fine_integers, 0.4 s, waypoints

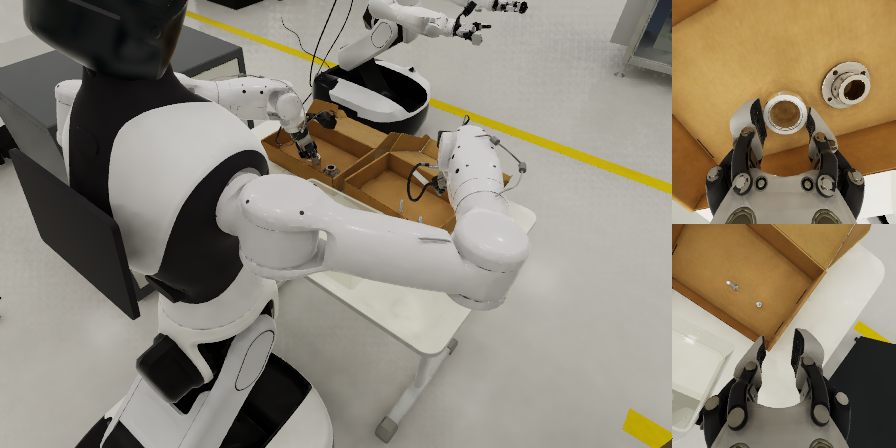R 528 -288 175, 46 25 -85, 47 -88 0, 33. L 588 207 30, 31 -14 -94, -40 -91 0, 52. Camera -307 -582 879, 57 44 -69, 61 -79 0
52787,-28809,17466,-28096,-7068,-8015,3282,58820,20692,3032,29574,-6228,5193,5201

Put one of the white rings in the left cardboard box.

52805,-28770,17429,-28109,-6979,-8023,3424,58910,20798,1842,29606,-6242,5205,1157
